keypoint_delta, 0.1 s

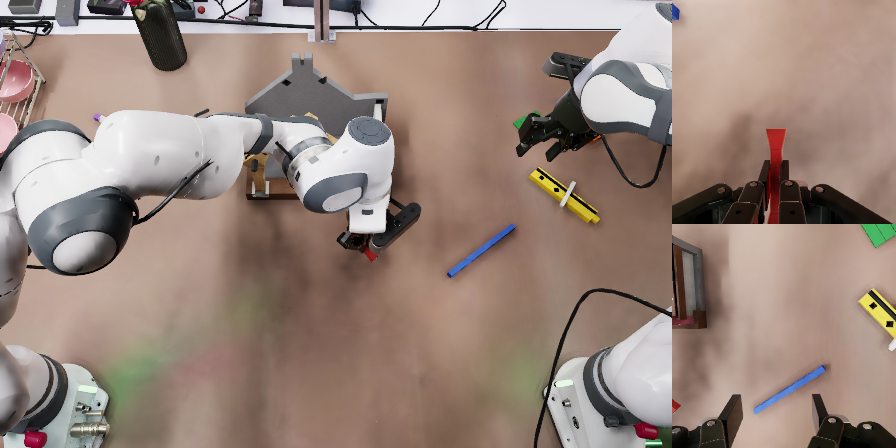R 397 888 604, -25 97 -1, 97 25 3, 61. L 68 1063 486, 2 99 -13, -72 -8 -69, 10. Camera 1147, 1 89 45, 100 -1 0

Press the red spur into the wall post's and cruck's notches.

R500500500505501500496499500 L515469488466499527455500509
